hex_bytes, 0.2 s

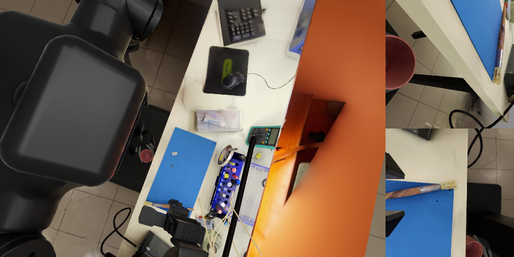R -83 860 -150, -31 94 11, 31 0 95, 42. L -200 1027 46, 23 51 -83, -97 0 -26, 53. Camera 952, 0 99 17, 100 0 0

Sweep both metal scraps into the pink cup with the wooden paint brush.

7DF8048398238057929B27E47E1821800800800A46
